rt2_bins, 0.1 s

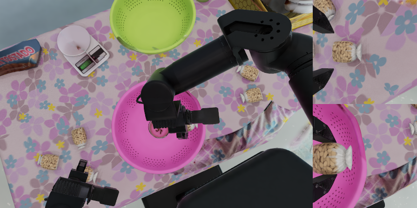R 232 -68 102, -8 -24 -97, -94 34 -1, 65. L 205 359 80, 17 20 -97, -78 63 0, 72. Camera 196 57 951, 17 -7 -98, -38 -92 0

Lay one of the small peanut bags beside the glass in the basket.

0 127 129 124 128 128 128 128 128 128 124 128 128 128 76
